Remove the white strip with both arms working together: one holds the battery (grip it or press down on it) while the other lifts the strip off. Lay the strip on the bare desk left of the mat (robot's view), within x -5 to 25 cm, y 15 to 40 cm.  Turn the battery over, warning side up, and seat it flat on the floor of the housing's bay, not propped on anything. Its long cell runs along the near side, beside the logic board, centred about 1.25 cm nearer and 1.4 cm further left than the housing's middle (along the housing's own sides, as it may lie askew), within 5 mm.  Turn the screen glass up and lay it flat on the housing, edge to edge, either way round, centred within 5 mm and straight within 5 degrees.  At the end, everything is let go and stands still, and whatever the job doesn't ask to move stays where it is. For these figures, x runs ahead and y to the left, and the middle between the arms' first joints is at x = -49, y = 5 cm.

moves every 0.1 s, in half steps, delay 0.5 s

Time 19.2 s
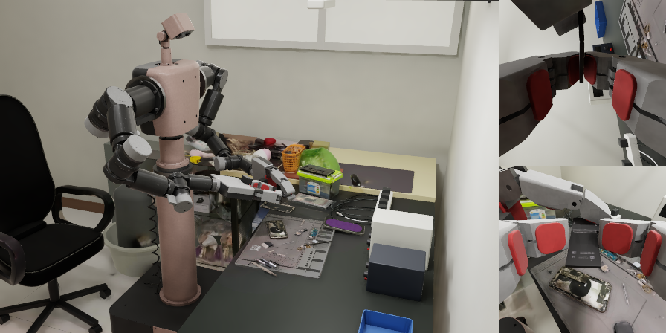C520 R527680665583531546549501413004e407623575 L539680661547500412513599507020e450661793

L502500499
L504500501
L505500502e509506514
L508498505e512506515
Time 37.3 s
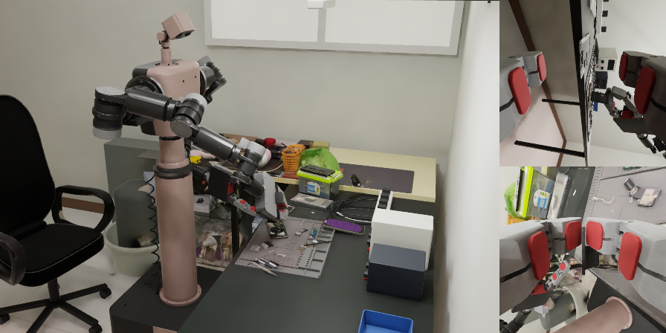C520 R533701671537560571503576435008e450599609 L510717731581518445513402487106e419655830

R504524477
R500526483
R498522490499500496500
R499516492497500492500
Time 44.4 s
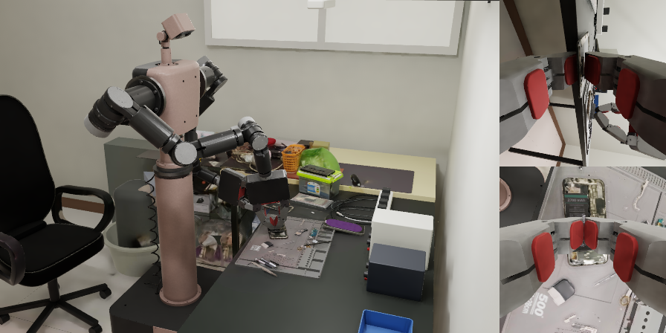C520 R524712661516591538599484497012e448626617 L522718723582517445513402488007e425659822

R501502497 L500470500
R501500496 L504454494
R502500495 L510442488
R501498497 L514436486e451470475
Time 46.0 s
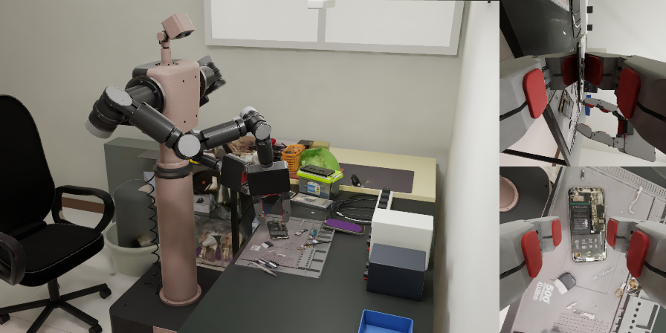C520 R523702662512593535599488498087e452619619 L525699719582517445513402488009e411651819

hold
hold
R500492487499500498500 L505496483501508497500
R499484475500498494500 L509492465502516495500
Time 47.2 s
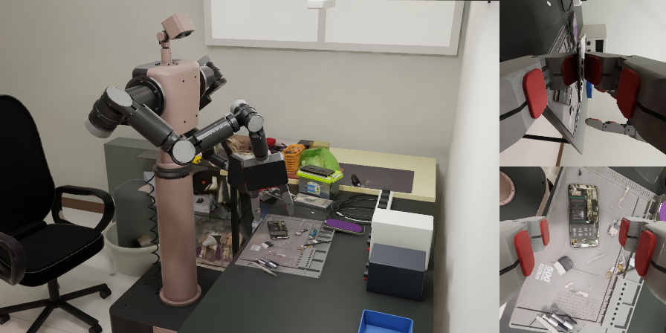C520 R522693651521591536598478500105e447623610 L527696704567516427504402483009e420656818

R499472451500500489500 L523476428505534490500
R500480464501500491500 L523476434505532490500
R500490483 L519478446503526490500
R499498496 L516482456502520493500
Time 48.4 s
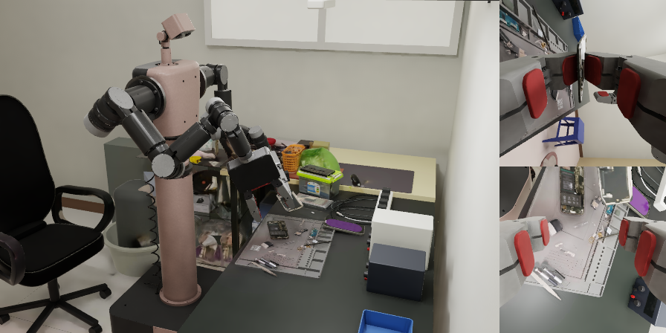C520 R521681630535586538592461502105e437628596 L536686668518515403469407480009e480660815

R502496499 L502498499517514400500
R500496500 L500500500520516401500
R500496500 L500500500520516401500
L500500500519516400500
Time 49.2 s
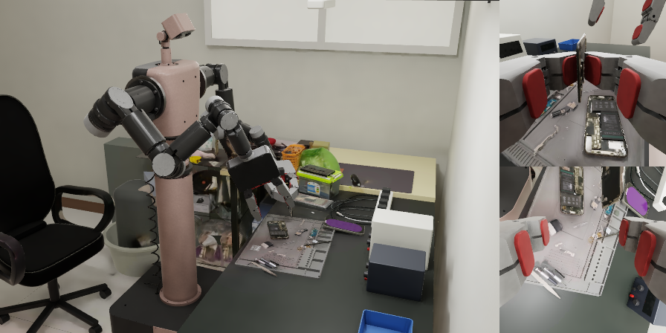C520 R521680630535585538592461502105e437627595 L536686668518515403405528487009e484659817

R510500522 L498500501520516401500
R521500541 L501500502518516402500
R524500549 L497502499514514422500
R524500549e524498538 L498504501510510445500e521488505
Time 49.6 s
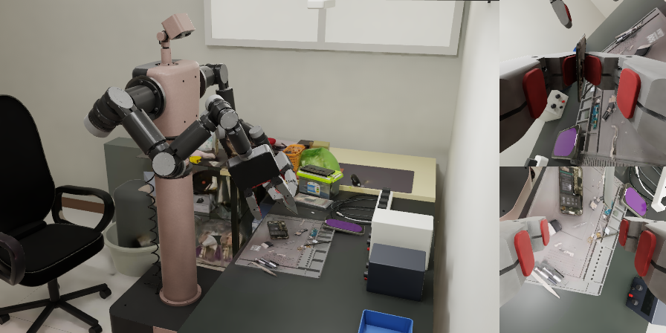C520 R521679630535585538592461502105e438627596 L537686668518515403454589505009e487657818

R522500549e523498541 L498502501504506471500e514490503
R523500553 L498502501502502493500e504496501
R523502551 Le498502501
R523500551
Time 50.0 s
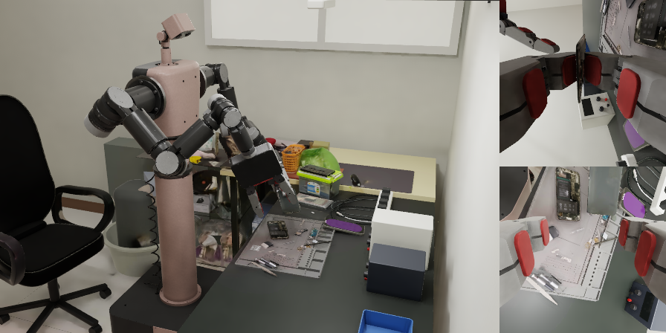C520 R525679637535585538592461501105e440626600 L536686668518515403523595519009e492655821

R518500538
R512500528
R505500515
hold
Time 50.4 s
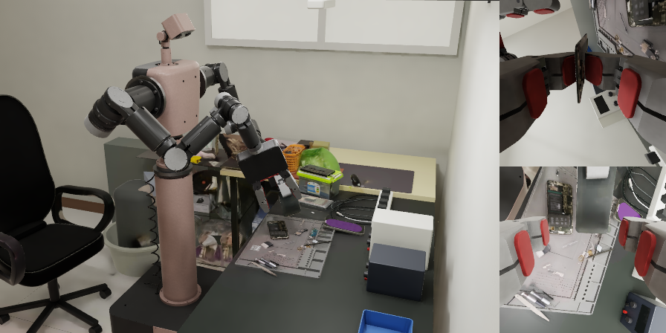C520 R530679648535585538592461502105e444626606 L537686668518515403537591521010e495653822

hold
hold
hold
hold
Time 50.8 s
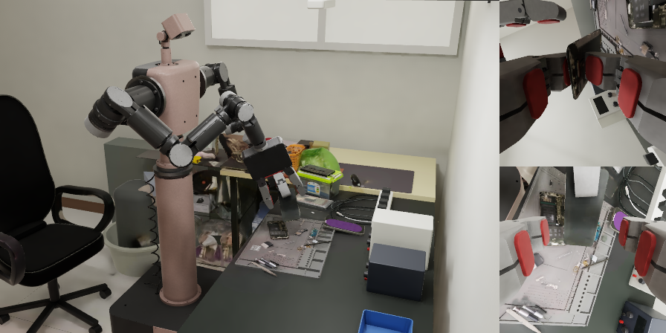C520 R533679654535585538592461502105e447624610 L536686668518515403536591521009e495653822

hold
hold
R505520507515504505495
R510540511529506509495
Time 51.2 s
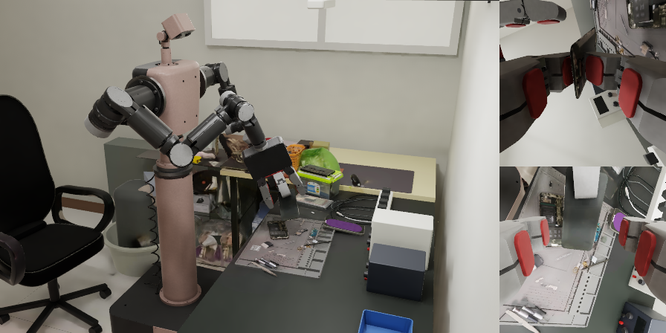C520 R533679654535585538592461502105e447625610 L536686668518515403536591521009e495653822

R509544512529506511496
R509538512527504509495
R509530512519504506500
R506524511511504502495
R506518511504500501495
R504516511501500502496
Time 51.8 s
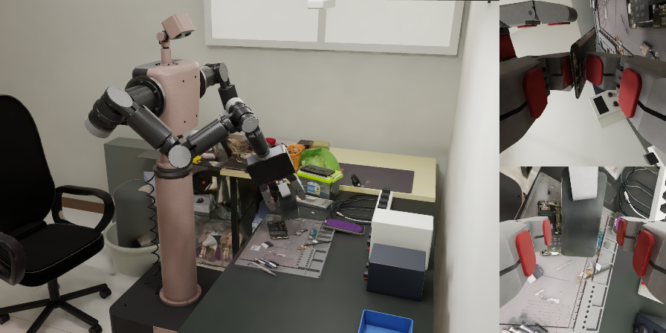C520 R534686657532580551594467493089e446625609 L536686668518515403536591521009e495653822

R503508508500500500495
R501504502500500500495
R500502500500500500495
R501500502500500500495
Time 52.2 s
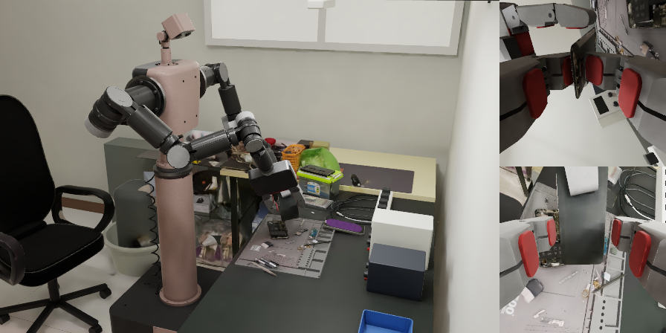C520 R536692659531576557595470488089e446625609 L536686668518515403536591521009e495653822

R500500500500500500495
R500500500500500500495
R500500500500500500495
R500498500500500500495
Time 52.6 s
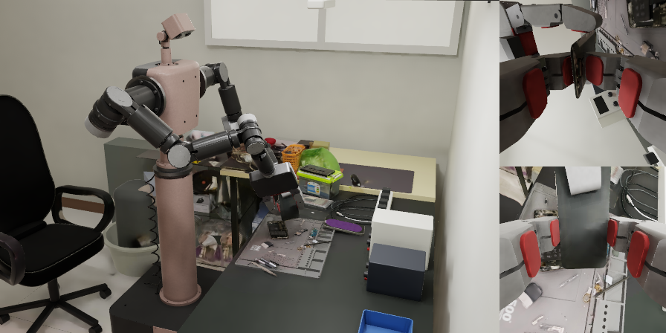C520 R537692660531575558595470488076e446625610 L537686668518515403536591521009e495653822

R500500500500500500495
R500500500500500500495
R498500501500500500495
R500500500500500500495
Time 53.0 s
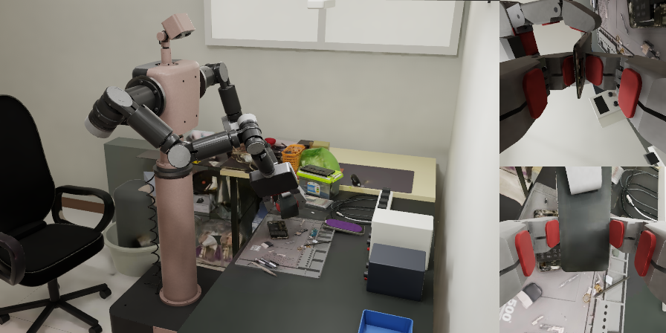C520 R537692660531575558595470488057e446625610 L536686668518515403536591520009e495653822

R500500500500500500495
R500500500500498500495
R500500500500500500495
R500498500500500500509
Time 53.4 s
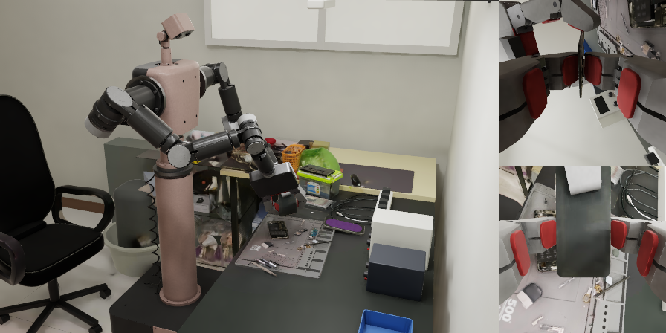C520 R537692660532575558595470488044e446624610 L536686668518514403536591520009e495653822

hold
hold
hold
hold
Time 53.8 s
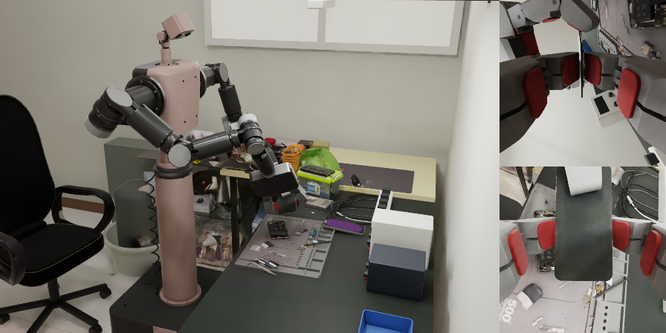C520 R537692660531575558595470488044e446624610 L536686668518514403536591520009e495653822

L499500509500500500539
L495498517500500500539
L493496534501500502540
L492492548501500502534
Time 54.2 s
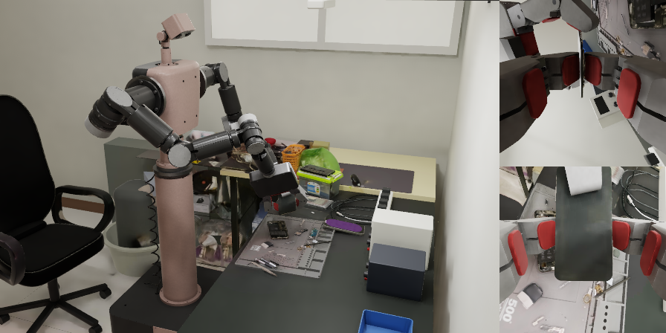C520 R537692660531575558595470488044e446624610 L536686668518515403536591520009e495653822

L490492567500500500539
L487490581500500500527
R494508502491500503500 L486492584500500500508
R489516504482498504500 L484492580
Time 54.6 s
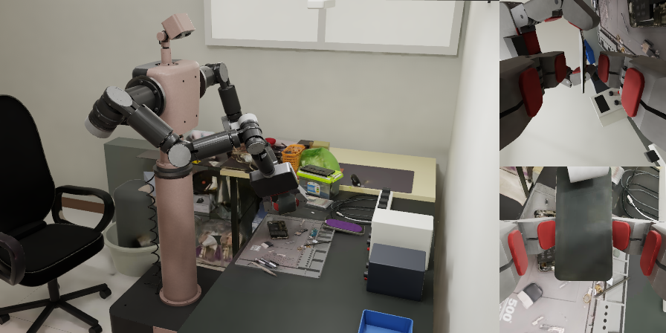C520 R537692660531575558595470488044e446624610 L536685672518514403536591520068e494653827

R490514508481496505500 L491498546e486488543
R486516509481496507500 L496504512e476512509
R488516507481496507500
R487516505479498507500
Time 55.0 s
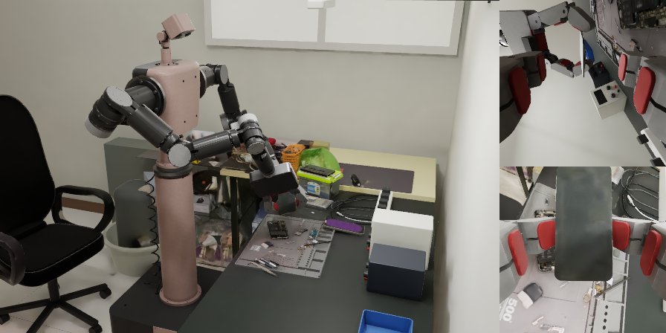C520 R537693659531578555595471489044e447624611 L534682688518514403537591520106e491651840

R488514507479498506500
R488516509481496505500
R486516507481496507500
R486514507479496507500
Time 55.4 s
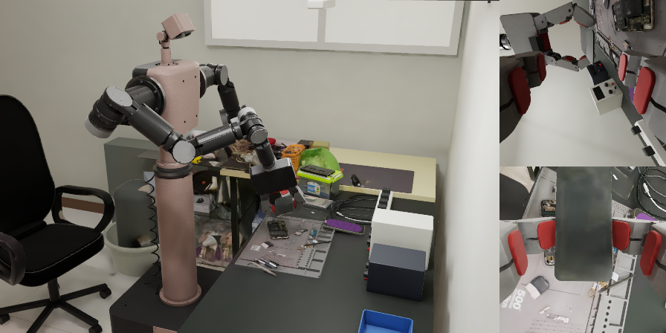C520 R534697661525586544596474496044e449622616 L532682693518514403537591520106e491648847

R488518509481496505500
R489518506482498504500
R489526506487498505500
R494530506491498503500e507482519
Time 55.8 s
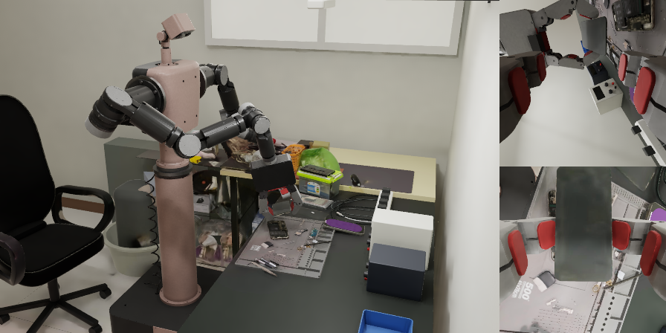C520 R530700662520593531598479501044e452619622 L532682693518514403537591520106e491648847

R496528501494500502500e504488505
R499522498
R498512501
R497504499
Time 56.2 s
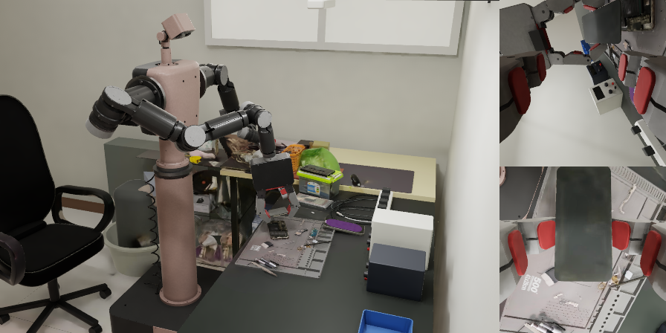C520 R528705663515597518598484506044e454615629 L532682694518514403537591520106e491648847

hold
hold
hold
R502508499 Le491506499
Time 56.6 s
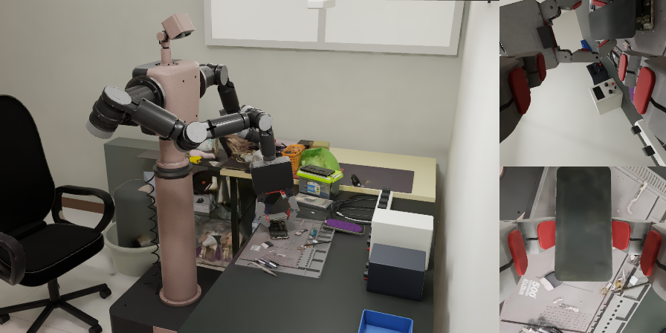C520 R527709664514598516599484507045e455613630 L532682694518514403537591520106e490648847

R502518499 Le491506499
R501518497
R501516497
R501512497
R500510500e504490499
R499508498e503490497
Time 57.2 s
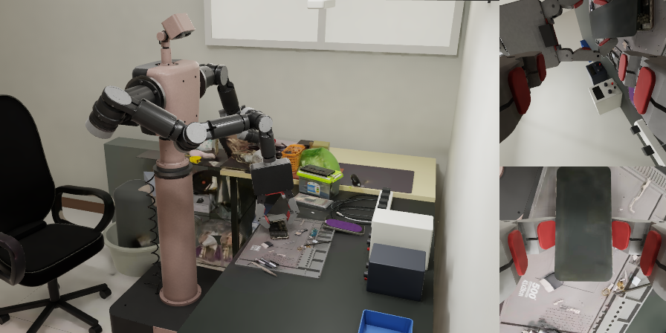C520 R528711663515598516599484506045e455614631 L532682694517514403537591520106e490648847

R501508496
R501504497498500501514
R500500500500500500509
R500500500500500500509
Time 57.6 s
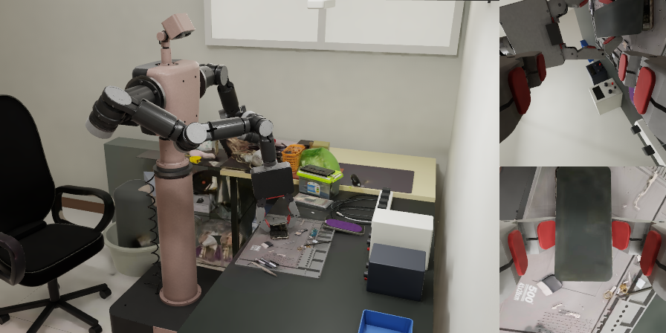C520 R528714664514598516599484507045e455614631 L532682694517514403537591520106e490649847

hold
R500500500500500500508
hold
hold
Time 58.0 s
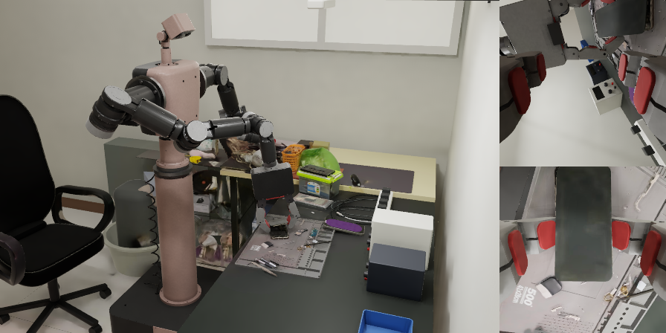C520 R528714663515598516598484507049e455613631 L532682694518514403537591520106e490649847

hold
hold
R498498501500500500508
R497494499500500500508
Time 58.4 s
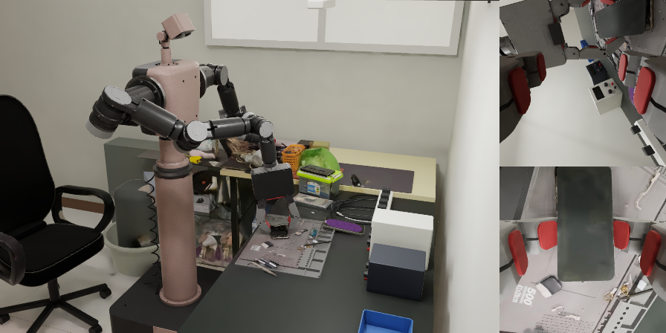C520 R528715663515598515599484506045e455613631 L532682694517514403537591520106e490649847

R497494497500500500514
R497494497500500500520
R497494499500500500518
R497496499500500500514
R500498500500500500513
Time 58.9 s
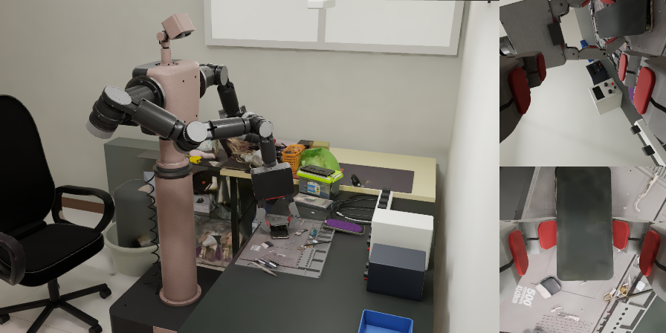C520 R528714663515598516599484506049e455613630 L532682694518514403537591520106e490649847

R500498500500500500509
R497490499500500500513
R497482497500500500510
R494464494500500500513
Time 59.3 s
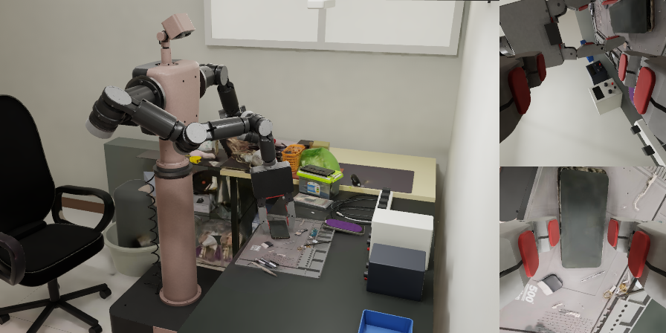C520 R528713663515598516599484506076e455614629 L532682694518514403537591520106e490649847

R492448490500500500510
R494442489
R492438490
R496464495
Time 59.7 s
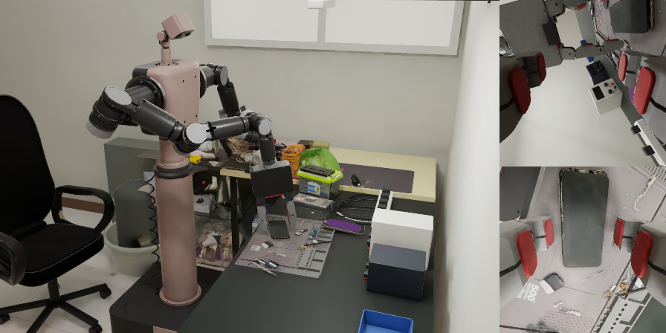C520 R527711662514598516599484507094e455613628 L532682694518514403537591520106e490649847

R501490497
hold
hold
R504510482496502499481
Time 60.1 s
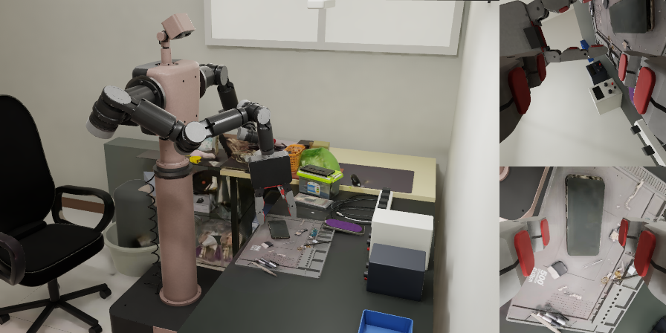C520 R525699660514598515599485507104e455612625 L532682694518514403537591520106e490649847

R509520465493502498481
R507524461493502498482
R507524461493502498480
R507524461493502498482
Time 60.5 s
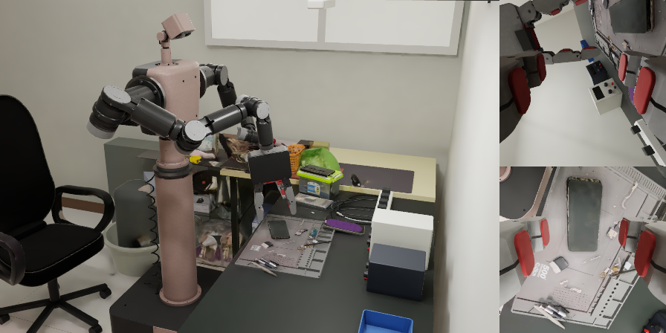C520 R525698660514598515599484507104e455611624 L532682694518514403537591520106e490649847

R505524462493502498480
R505524462493502498479
R507524461493502498483
R506522468493500498487
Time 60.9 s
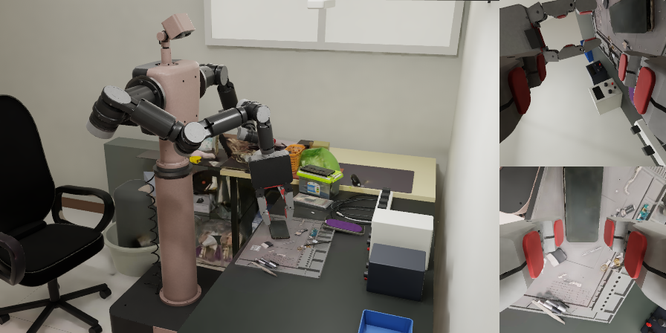C520 R527702652516598510598483505067e455612623 L532682694518514403537591520106e490649847

R504522475495500498488
R503522486e495518508
R501522491498500501500e497516514
R499522503
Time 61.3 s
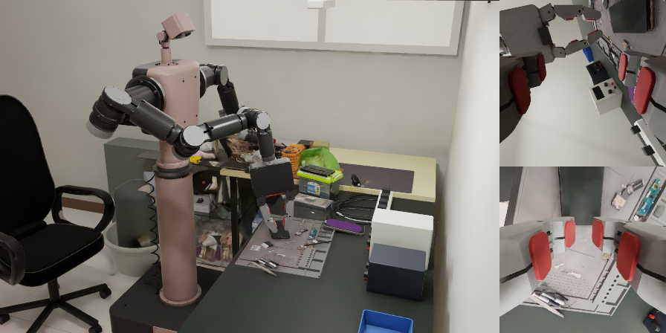C520 R529708644518598505598482505028e454615621 L532682694518514403537591520106e490649847

R498520505
R496514508
R498508511
R500502511
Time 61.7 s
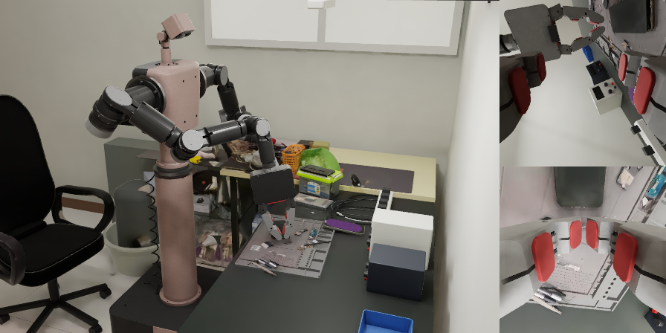C520 R530713639518598502598482505016e453618621 L532682694518514403537591520106e490649847

R499500509
R498500507
R498500507
R500500506
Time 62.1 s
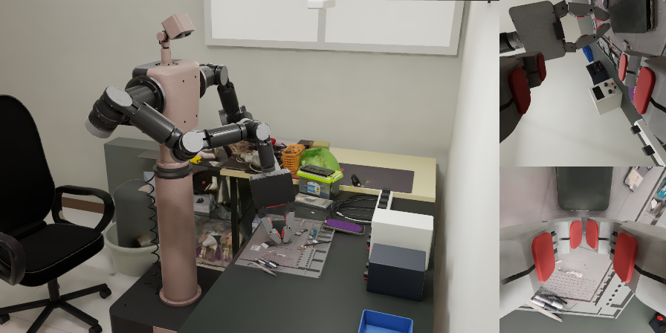C520 R529716641518598502598482505016e453619623 L532682694518514403537591520106e490649847

R500498506
R500496500
R500494494
R500476489500500500518
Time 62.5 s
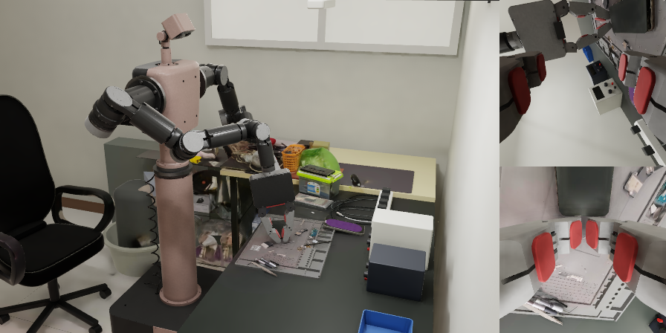C520 R529716643518598502598482505016e453619624 L532682694518514403537591520106e490649847

R502460489500500500518
R498458494500500500529
R491460499500500500524
R490460502499500498531
